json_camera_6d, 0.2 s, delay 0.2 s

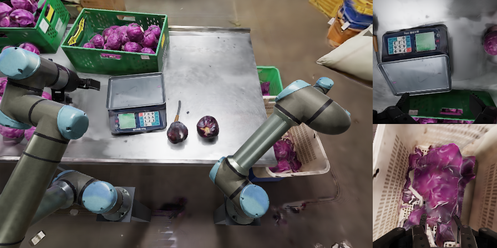R 722 -32 1290, -4 60 80, -97 17 -17, 40. L -389 -143 776, 4 0 100, -100 -3 4, 88. Camera 1032, 0 -48 -87
{"right": {"position": [0.722, -0.032, 1.290], "rotation": [0.235, 0.782, -0.578, -0.971, 0.166, -0.171], "gripper": 0.040}, "left": {"position": [-0.389, -0.143, 0.776], "rotation": [-0.030, 1.000, 0.000, -0.999, -0.030, 0.036], "gripper": 0.088}}

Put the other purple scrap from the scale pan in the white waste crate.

{"right": {"position": [0.692, -0.145, 1.129], "rotation": [0.250, 0.835, -0.489, -0.968, 0.213, -0.130], "gripper": 0.040}, "left": {"position": [-0.389, -0.143, 0.776], "rotation": [-0.030, 1.000, 0.000, -0.999, -0.030, 0.036], "gripper": 0.088}}
